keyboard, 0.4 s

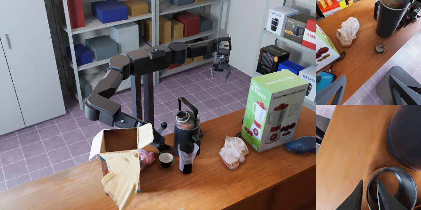R 20 1210 1365, 43 86 28, 70 -12 -71, 22. L 356 960 1662, -18 67 -72, -97 -1 24, 68. Base. Camera 1235, 0 56 83, 100 0 0

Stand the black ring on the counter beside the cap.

R> d1 f2 x22
